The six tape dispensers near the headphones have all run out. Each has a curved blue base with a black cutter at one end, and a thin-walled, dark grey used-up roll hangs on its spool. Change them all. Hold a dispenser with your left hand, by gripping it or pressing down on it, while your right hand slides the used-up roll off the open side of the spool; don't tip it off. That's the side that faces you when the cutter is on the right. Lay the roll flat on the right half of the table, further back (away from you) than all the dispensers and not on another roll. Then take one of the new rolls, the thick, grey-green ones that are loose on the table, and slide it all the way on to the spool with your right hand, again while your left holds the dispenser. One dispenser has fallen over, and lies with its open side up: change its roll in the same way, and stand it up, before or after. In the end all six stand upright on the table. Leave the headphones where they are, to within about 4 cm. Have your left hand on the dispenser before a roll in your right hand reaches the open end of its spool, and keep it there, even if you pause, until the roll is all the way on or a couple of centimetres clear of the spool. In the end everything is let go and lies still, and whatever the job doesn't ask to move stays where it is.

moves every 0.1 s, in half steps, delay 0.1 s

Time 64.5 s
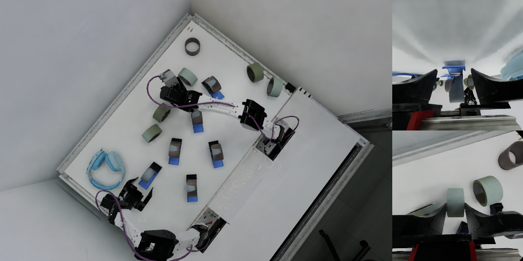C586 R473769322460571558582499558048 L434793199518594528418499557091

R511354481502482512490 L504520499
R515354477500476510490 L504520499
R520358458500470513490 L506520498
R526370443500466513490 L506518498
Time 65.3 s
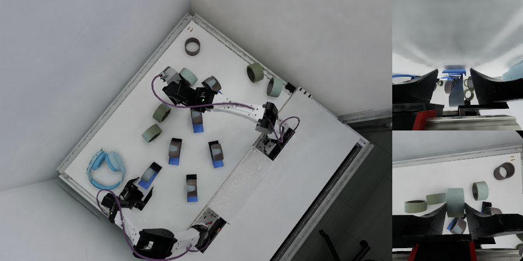C586 R476744314445569547568504574048 L434795199519594527417501556080

R509442390498456510490 L500498500500500500460
R502442391499454514490 L500500500500500500460
R498442402500460516490 L500498500500500500469
R485440402499458521490 L500498500500500500477
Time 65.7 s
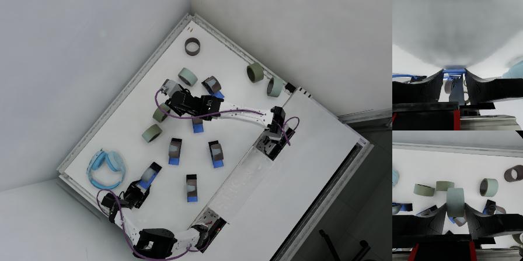C586 R478742299437571533552505585048 L434796199519594527417501556054

R470436403499458524490 L500498500501500502477
R467436411500462526490 L500498500500500500477
R458456413498462523490
R452474415498464520490
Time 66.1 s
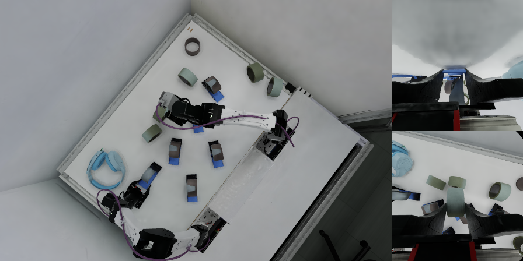C586 R475740287430569521536508593048 L434796199519594527417501556054

R445490416497462518490
R451494434497470515490
R451494427497468515490
R450482417498464520490
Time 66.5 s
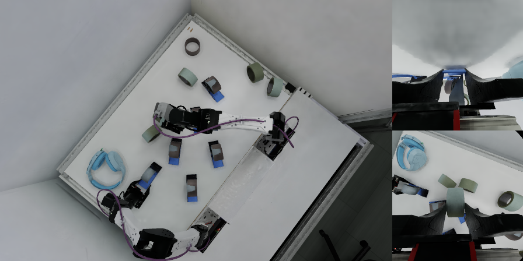C586 R470741277426566509521510597048 L434796199519594527417501556054

R449466415496464524490
R452454400497458528490 L491496505
R456452394495456529490 L483492508
R463448407495460529490 L480490511
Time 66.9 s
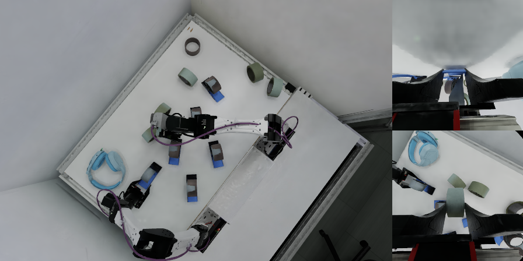C586 R466743267423564497506512599048 L434795199519594527417501556054

R472436412495464529490 L473494514
R484428420495466529490 L473500517
R494420423494468531490 L480504514
R500408420494466533490 L490502510
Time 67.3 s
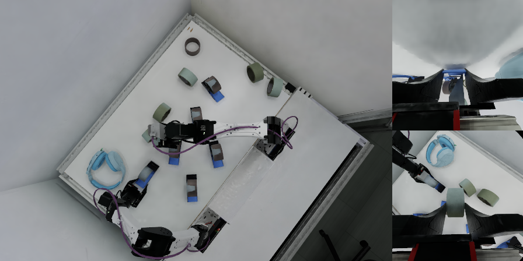C586 R463740257420558484490513599048 L430795201518595527418500557054

R506416405494462533490 L497500505
R513422392495456535490 L497500505
R512426397494458533490 L497500505
R507450404494460528490 L497500505
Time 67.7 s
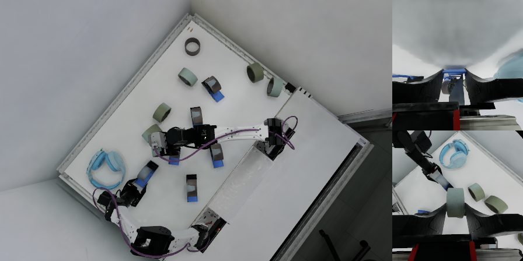C586 R463738246420553472475514596048 L430795201519595527418501557054

R503470415495464525490 L495500504
R499490419495466522490 L497500503
R499508416495466517490
R497512404495462519490
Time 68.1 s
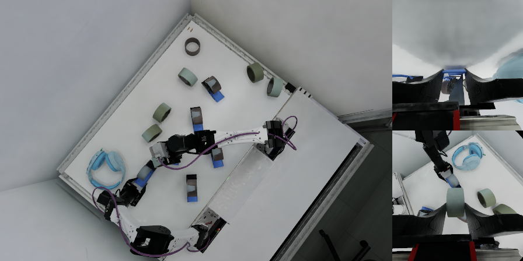C586 R464740236423550460461514591048 L429796202519594527418501557054

R494518397493458523490
R497524397493458523490
R493528400493456526490
R490524402493456529490
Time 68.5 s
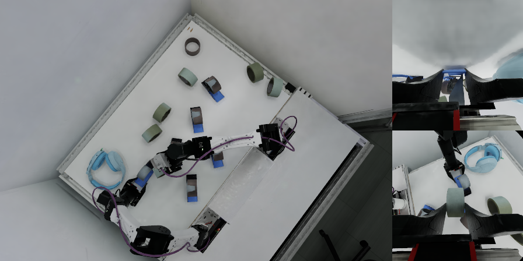C586 R464748224429547448447513584048 L429796202519594527418501557054

R487520408491458530490
R479528417492456532490
R475530425491456533490
R474526436491458533490
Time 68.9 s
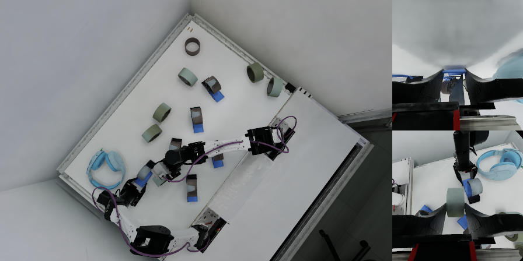C586 R462757214435541436433510574048 L429796202519594527418501557054

R472512453492464532490
R471490467491468533490
R465468476492472535490
R466456481491476533490
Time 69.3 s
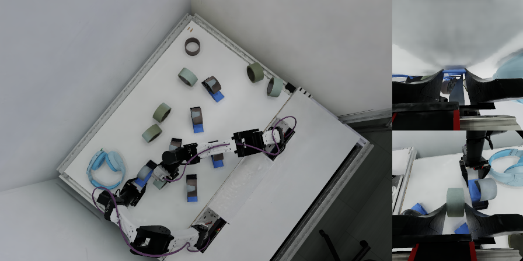C586 R460770209443538427423508564048 L429796202519594527418501557054

R474452487493482529490
R478456492492486522490
R481458492494488518490
R479460494493490516490
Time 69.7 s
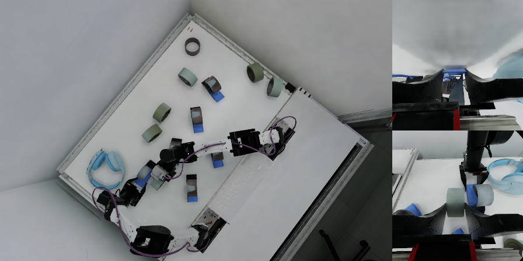C586 R456769209445533423420504560048 L429796202519594527418501557054

R477464498494492515490
R479466499496492514490
R479466496496492514490
R487464493494492512490
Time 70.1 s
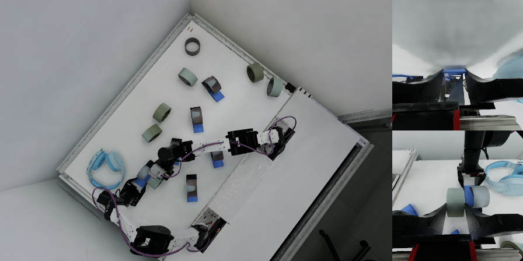C586 R454769211444531423419502559048 L429796202519594527418501557054

R494466489495492509490
R498466488495492509490
R498468488495492509490
R498468488496492508490
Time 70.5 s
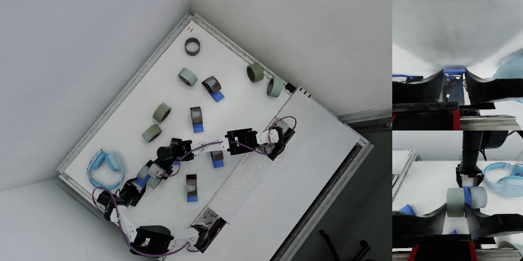C586 R453769211444530423419502559048 L429796202519594527418501557054

R497468490496492508490
R494472492496494508490
R499484496498496504490
R502498499
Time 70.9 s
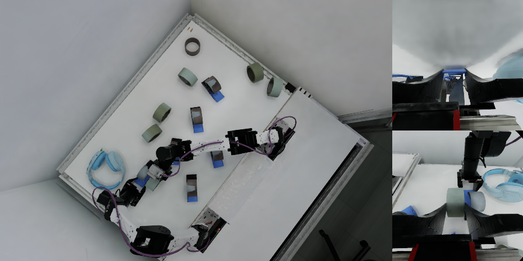C586 R452765210446527420417500556048 L429796202519594527418501557054

hold
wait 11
R492504506
R485504510
R480504514
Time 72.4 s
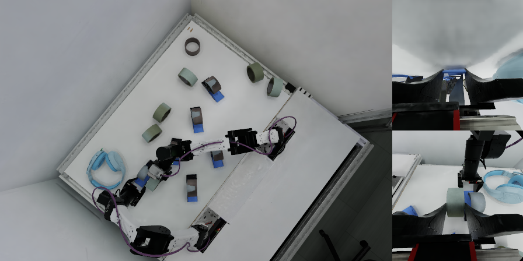C586 R452765210446526420417500556048 L429796202519594527418501557054

R477504513
R483502511
R485500507
R488500504499496498490
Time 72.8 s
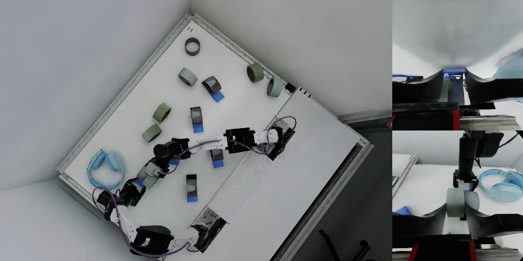C586 R448765213445526421418499557048 L429796202519594527418501557054

R488500502
R496502501
hold
R503500495
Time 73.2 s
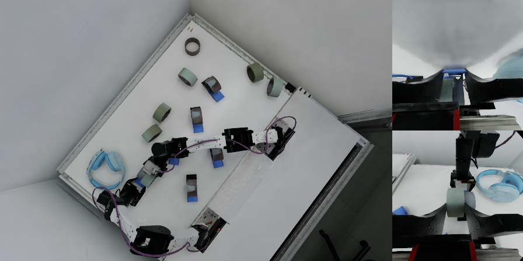C586 R446766214444526421418498557048 L429796202519594527418501557054

R502498493
R502498493
R503498495
R503500495
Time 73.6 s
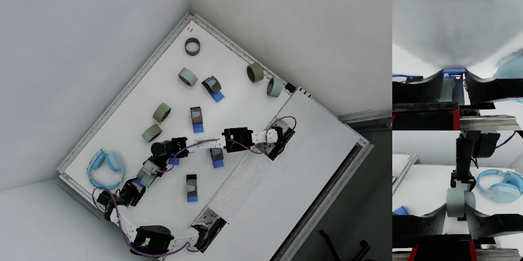C586 R446765214445526420417499556048 L429796202519594527418501557054

R503502497
hold
hold
hold
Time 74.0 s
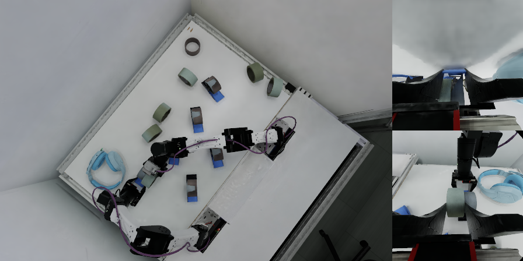C586 R447766213446526420417500556048 L429796202519594527418501557054

hold
R486502509
R476502515
R470504520
R480506519
R485504517
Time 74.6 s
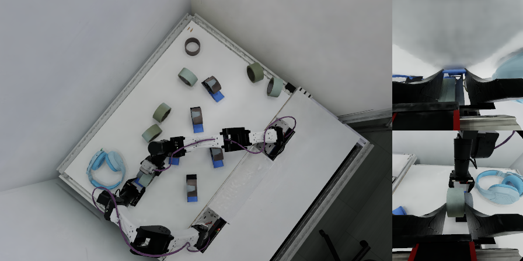C586 R443766215446526420417499556048 L429796202519594527417501556054

R490504513
R488502510
R486504514
R487506516
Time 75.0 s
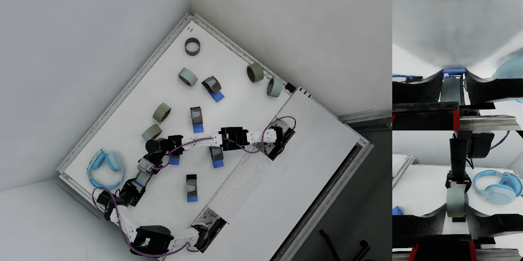C586 R441766216446526420417499556048 L429796202519594527417501556054

R487506516
R492506512
R495506509
R496506508
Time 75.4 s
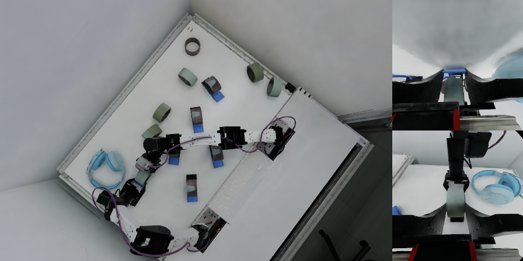C586 R439766217447526419416500555048 L429796202519594527417501556054

R496504508
R496504508
R496502508
R498502507
R497502505
R497500505
R497500505
R497500505
R497500505
R498500504
R497500503
R497500503
R498500504
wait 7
R505486509498500501526 L496470495503500503518
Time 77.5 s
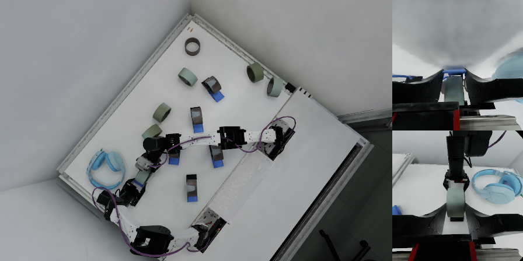C586 R439767218447526419416500555048 L429796202519594527417501556054

R508472517498500504526 L491440492505500506518
R513460523497500505524 L486412489506500508517
R519454511 L478412495507500515500
R528422503498494510500 L466396486510504522510
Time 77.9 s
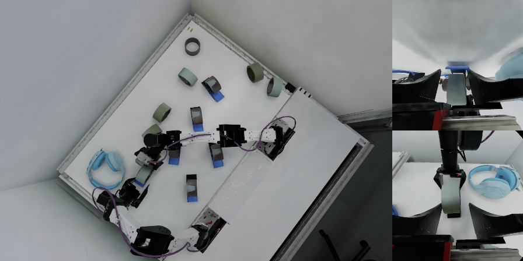C586 R438769224444527421419501558073 L431792201522594527418503557071

R534396501496492514500 L464394475513508526510
R545398505494492502518 L460398463514518533508
R550408508492494491518 L454404455517526540500
R565426491490496472513 L455420454517536546500
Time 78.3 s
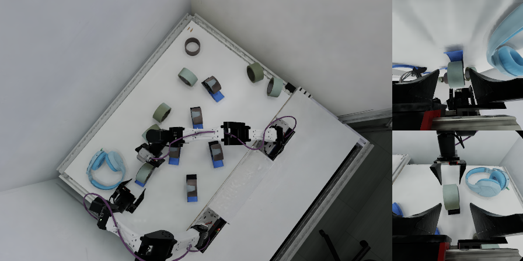C586 R440761228442525423420498560084 L427780199517594531421494560081

R584450470489496452500 L456432456515542547500
R602464448488496438500 L460446457513546548500
R610466439487498433500 L464452459513548548500
R615470432487500430500 L473454463513548548500
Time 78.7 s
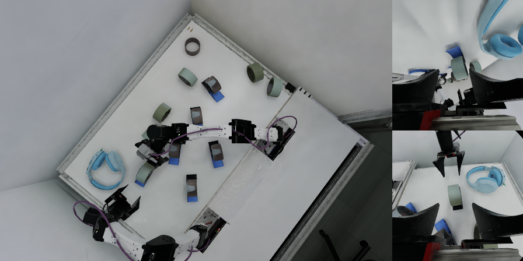C586 R446753230443530424422510562091 L423773192509593535434480573081

R619472427490500431500 L477454462513548551500
R620482431492502429500 L489456465513550551500
R619494440492502427500 L502462468515550550500
R617498444493504428500 L516470469515550550500
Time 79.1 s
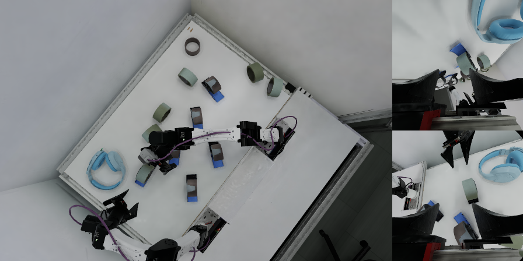C586 R458750224450542424429531563091 L424769187504592538456467583081

R616498447493504428500 L521474472516550549500
R618492446494504433500 L528474475517550550500
R620486444496504434500 L529472479519550552500
R620490444496504434500 L536474481519550552500
